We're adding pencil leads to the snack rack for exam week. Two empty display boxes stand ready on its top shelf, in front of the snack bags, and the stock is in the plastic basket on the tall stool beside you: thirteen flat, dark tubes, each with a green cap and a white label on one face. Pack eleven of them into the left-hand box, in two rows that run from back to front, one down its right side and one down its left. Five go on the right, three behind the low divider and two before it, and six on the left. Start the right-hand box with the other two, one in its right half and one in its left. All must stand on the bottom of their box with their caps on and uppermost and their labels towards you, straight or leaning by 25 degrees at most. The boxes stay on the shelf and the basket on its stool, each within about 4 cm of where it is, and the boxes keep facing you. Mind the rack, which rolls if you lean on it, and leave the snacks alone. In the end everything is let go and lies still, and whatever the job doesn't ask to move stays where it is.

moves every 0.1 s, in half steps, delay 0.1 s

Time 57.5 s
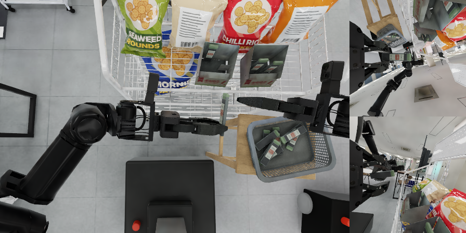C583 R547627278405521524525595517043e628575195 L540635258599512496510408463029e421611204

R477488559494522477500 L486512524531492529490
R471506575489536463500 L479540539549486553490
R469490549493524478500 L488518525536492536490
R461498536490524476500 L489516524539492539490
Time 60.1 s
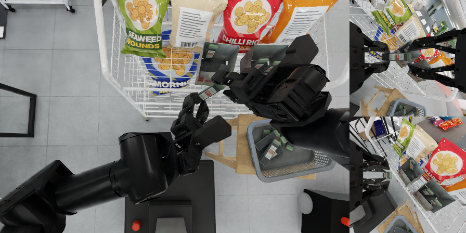C583 R537641287477593529572536441043e617584211 L527655283530561573572536440029e432613208

R499504502
hold
hold
hold
R498500499500498500476
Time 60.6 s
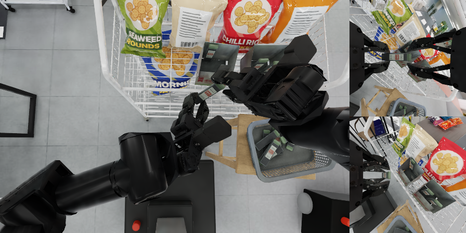C583 R537641287477593529572536441043e617584211 L527655283530561573572536440029e432613208

R498500499500498500476
R500500500500500500481
R500500500500500500492
R500500500500500500492
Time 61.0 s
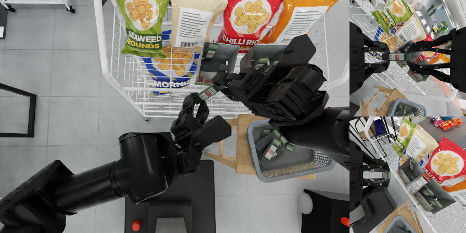C583 R537641287476593529572537441029e617584211 L527655283530561573572536440029e432613208

R500500500500500500492
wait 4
L500500500500500500516
L500500500500500500516
L500500500500500500513
L500500500500500500506
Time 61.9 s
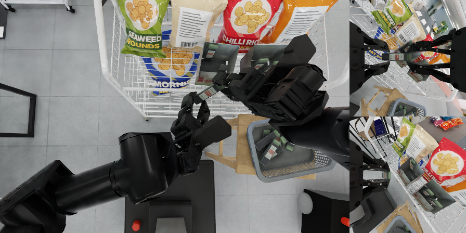C583 R537641287476593529572537441029e617584211 L527655283530561573572536440041e432613208

hold
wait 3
L498498496498500499500
L497494491497502498500
L489482478482506480500
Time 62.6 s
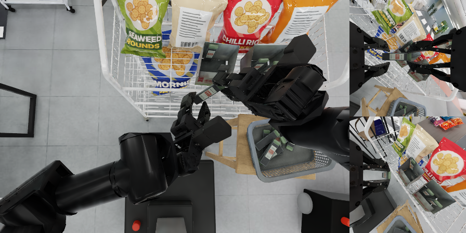C583 R537641287476593529572537441029e617584211 L527655282531561573571536440042e430612208

L480472469469508464500
R502498504504496498490e507484505 L464460464458510452500
R504494508507492493490e509480508 L457456456451512445500
R515484517518482481490 L440452457446512441500
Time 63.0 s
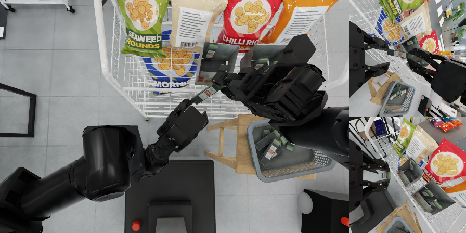C583 R537641288477593530574537444029e617582212 L523648272559565547569489428043e415608202

R519476525527472470490 L436450449442514436500
R525468531535466463490 L427452450440514435500
R525464534537462460490 L426456449439514437500
R525466534537462460490 L431458453441514441500
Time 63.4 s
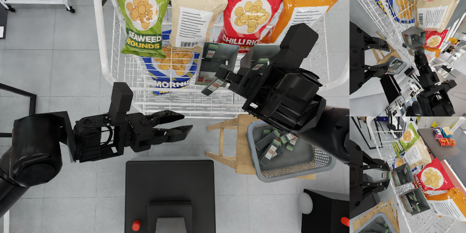C583 R541634295490587548592526472029e619578214 L512636258591540512539431439043e398600194

R524470533537464460490 L437460454445514443500
R516482526531468465490 L449468461452512453500
R509492518527472470490 L459474467459510460500
R506500509518482481490 L476482479475506473500
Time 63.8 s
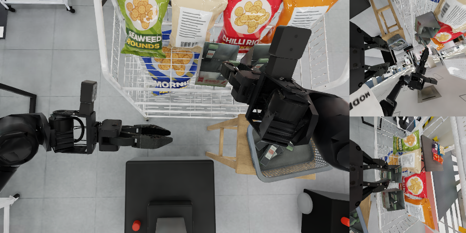C583 R545630301497576565600507496029e620575214 L503629250599509495506407464043e394597192

R500504500507490490490 L487492491486502485500
R500502500503496495490 L496492495493502493500
hold
L501496503
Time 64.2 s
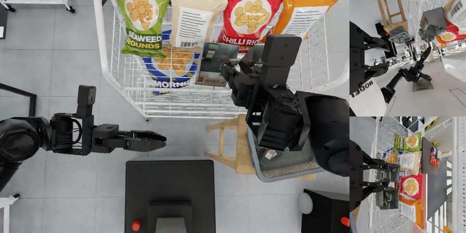C583 R545630302498572570600500502029e620574214 L500627247600499492497404473043e394598192

hold
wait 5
R503502517500504500490
R505504535500508500490
R508508563503514499490
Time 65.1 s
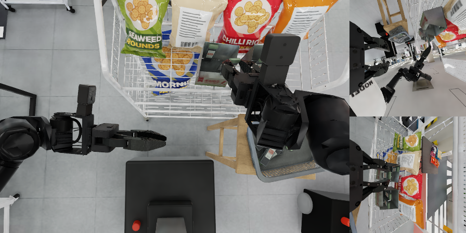C583 R546631303499572570600500501029e619575215 L500627248600498492496404473043e395598192

R508510581504516501490
R507530568503514499490
R507548551503510499490
R502570526
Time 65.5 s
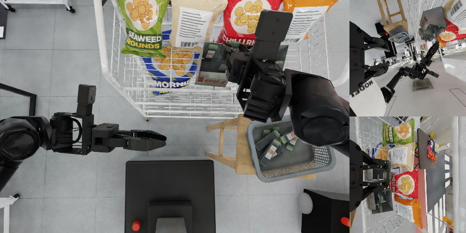C583 R547636318507569572600500491029e612580221 L500627248600498492496404473043e395598192

R503582509
R502568501
R503546502
R501522506
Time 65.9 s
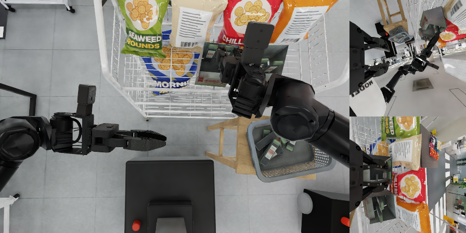C583 R547648319507570571600500490029e609584221 L500627248600498492496404473043e395598192

R501512503
R497506501
hold
hold
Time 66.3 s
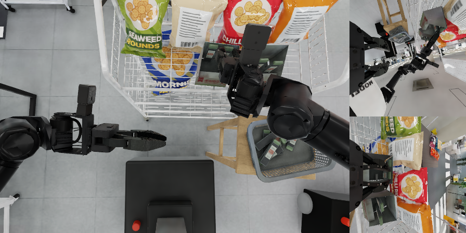C583 R548650320507570571599500490029e608585221 L500627248600498492496404473043e395598192

hold
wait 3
R499500502500500500514
R500500500500500500508
R500500500500500500505
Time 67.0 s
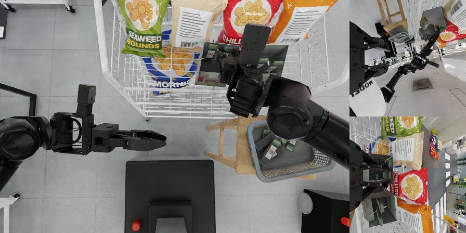C583 R547650320507570571599500490035e608585221 L500627248600498492496404473043e395598192

hold
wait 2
R501488488
R500476476
R501462452496504502500
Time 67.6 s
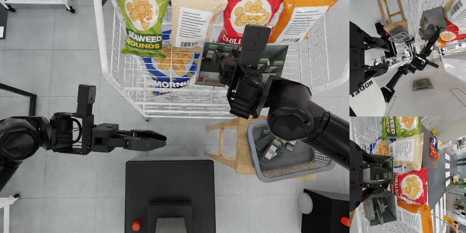C583 R547649318507570571600500490036e609584220 L500627248600498492496404473043e395598192

R503454435492506504500
R522480418483510508500
R544510411474514509500
R564544406468518507500
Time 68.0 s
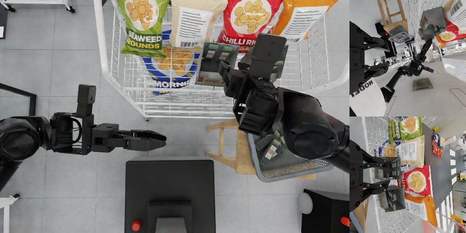C583 R552645301509579561598502483036e617581214 L500627248600498492496404473043e395598192

R573560407466520508500
R581572403465520505500
R581570405466520504500
R581572403466520504500
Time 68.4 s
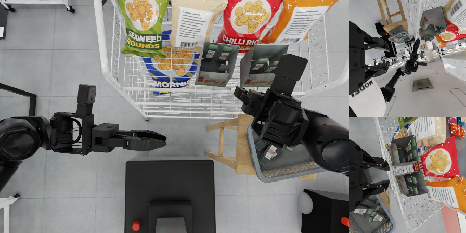C583 R565657284512590542595501470036e623577206 L500627248600498492496404473043e395598192

R582570404469518503500
R586570402470518501500
R585572396469518503500
R585570393471518504500
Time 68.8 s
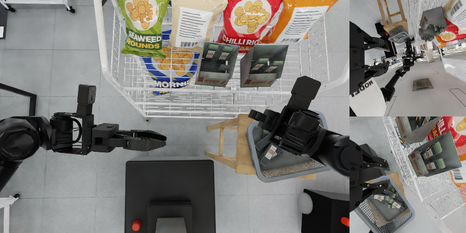C583 R581671265512597520591497458036e629571198 L500627248600498492496404473043e395598192

R588566393472518505500
R580560397478518511500
R578556403486520517500
R558540428492514512500
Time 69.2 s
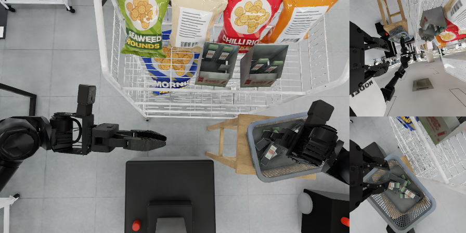C583 R597685243503600502585499447036e633564190 L500627248600498492496404473043e395598192

R542524449494510508500
R512510479498504506500
R512504489
hold
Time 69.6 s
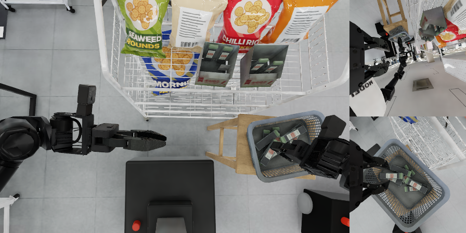C583 R603688237500600500582500443036e635561187 L500627248600498492496404473043e395598192

hold
R503504502496500502507
R505508506492500504507
R514512522486502510506
R519514532484502513500
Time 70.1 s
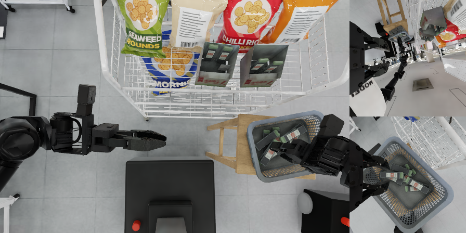C583 R603690237496600492583499444041e633564190 L500627248600498492496404473043e395598192

R527518538485504512500
R524520536485504512500
R517524528489502509500
R513526523494502505500
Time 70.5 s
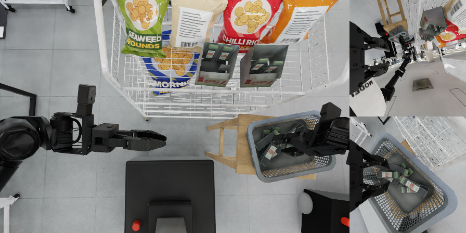C583 R606694241488598482582500443042e629572196 L500627248600498492496404473043e395598192

R508524513
R504522505
R501514503
R499508502
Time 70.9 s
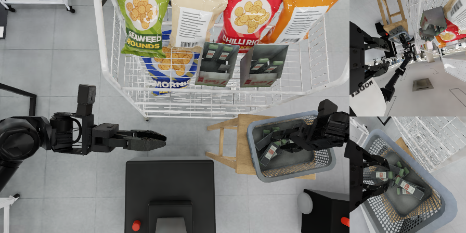C583 R608699243486597480582500443042e626577200 L500627248600498492496404473043e395598192

R501504503
hold
hold
hold
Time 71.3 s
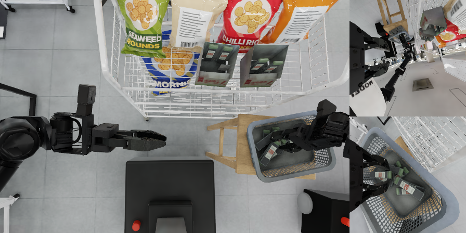C583 R608699243486597480582500443042e625578201 L500627248600498492496404473043e395598192

hold
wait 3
R500500500500500500477
R500500500500500500477
R500500500500500500482
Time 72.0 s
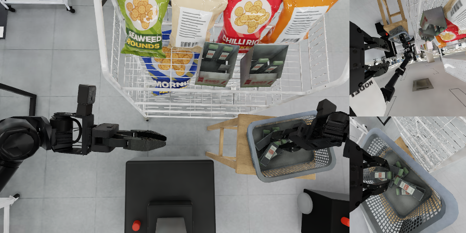C583 R608699243486597481582500443034e625578201 L500627248600498492496404473043e395598192

R500500500500500500491
R500500500500500500491
R500500500500500500492
R499484502
R498466503501496498490
R493434522509486497490
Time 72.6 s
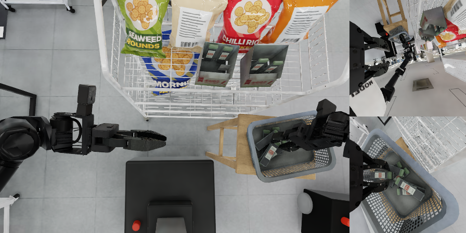C583 R608697243487597480583499444029e627575200 L500627248600498492496404473043e395598192

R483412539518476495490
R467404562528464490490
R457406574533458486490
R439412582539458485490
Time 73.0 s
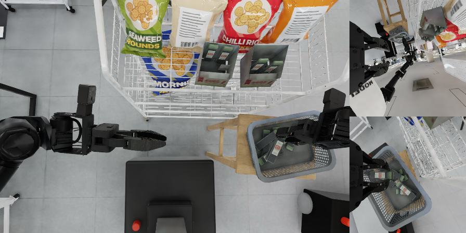C583 R604682251496600492592501461028e631568197 L500627248600498492496404473043e395598192

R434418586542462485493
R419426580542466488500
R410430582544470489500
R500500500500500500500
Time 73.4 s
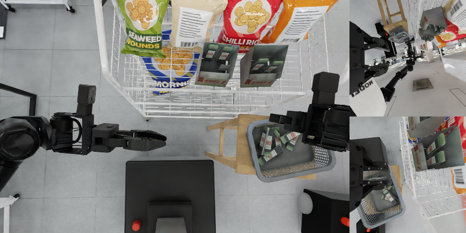C583 R591666269505597522599498486019e632564196 L500627248600498492496404473043e395598192

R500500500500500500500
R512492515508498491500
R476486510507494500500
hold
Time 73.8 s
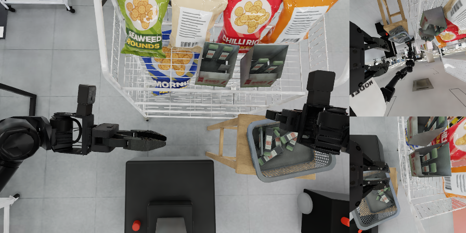C583 R589665270506597526599497488019e632564196 L500627248600498492496404473043e395598192

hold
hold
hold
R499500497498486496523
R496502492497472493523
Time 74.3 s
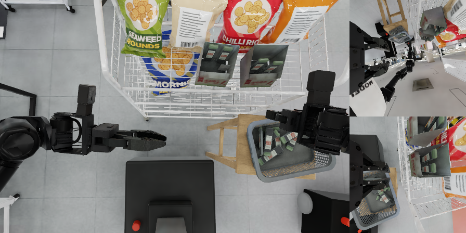C583 R589665270506596525599496490022e632564196 L500627248600498492496404473043e395598192

R493504488495450489518
R494506481491432484507
R499508477491424482500
R502508475492422483500
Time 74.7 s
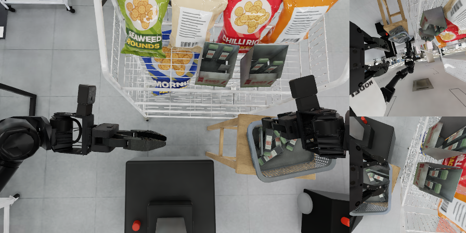C583 R588666266505597523592486537042e631564199 L500627248600498492496404473043e395598192

R506510470491422484500
R504512469491422484500
R508512467491422484500
R510514461491420484500
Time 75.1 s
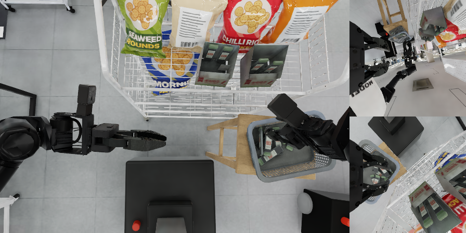C583 R590669262504598521562481576042e631564200 L500627248600498492496404473043e395598192

R511516462491420484500
R506514466492440490500
R511516459491434489500e514484466
R516520458490426486500
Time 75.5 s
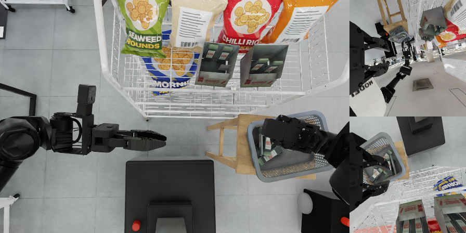C583 R592671257503598519520481596042e633560196 L500627248600498492496404473043e395598192

R520526453490422486500
R522528454489422488500
R526524462492422487500
R527526468493422488500
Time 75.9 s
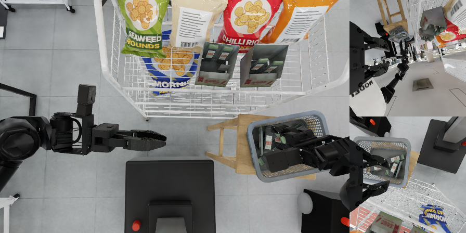C583 R594675250502599515462487592042e635556189 L500627248600498492496404473043e395598192

R527528468492424490500
R526528472492424490500
R523528477494424491500
R517530482495428494500
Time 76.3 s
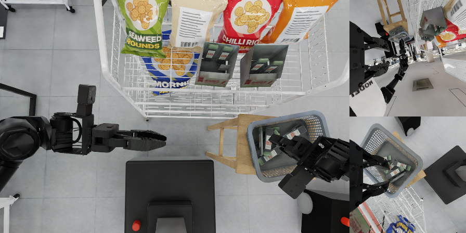C583 R599681243502599511413496550042e635556188 L500627248600498492496404473043e395598192

R513532487495432494500
R509524494496452495500
R504514498497472498500
R502506501500488500500
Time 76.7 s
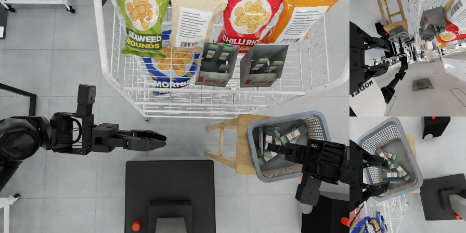C583 R601686240501600508401500515042e634558191 L500627248600498492496404473043e395598192

R501502503
hold
hold
hold
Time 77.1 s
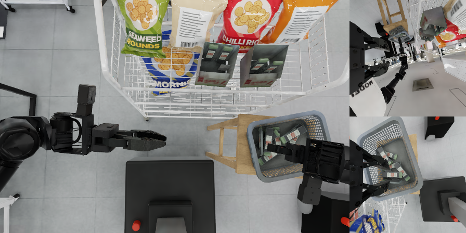C583 R601686241501600508401500514042e634558191 L500627248600498492496404473043e395598192

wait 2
R499504497504500501500
R500508493509500501500
R502518479514502505500
R504524473520504506500
R504530466521504505500
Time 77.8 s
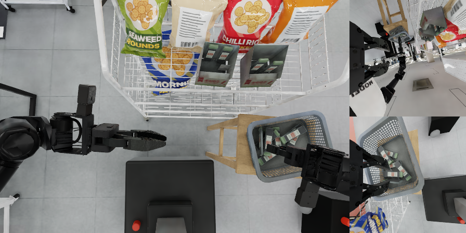C583 R601688241499598518401496515042e635557188 L500627248600498492496404473043e395598192

R502532465518502505500
R499532470512502503500
R503534478508502503500
R498534489
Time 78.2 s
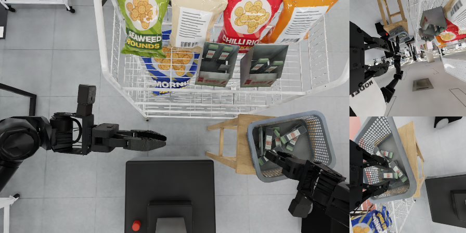C583 R601694236496595532402490516042e635558184 L500627248600498492496404473043e395598192

R501536491
R498530496
R498524496
R499516497
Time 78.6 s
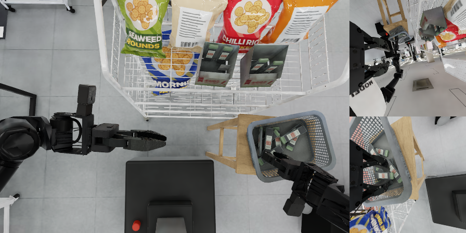C583 R601700236496595532402490516042e635561186 L500627248600498492496404473043e395598192

R499510497
R501506498
R499504497
hold
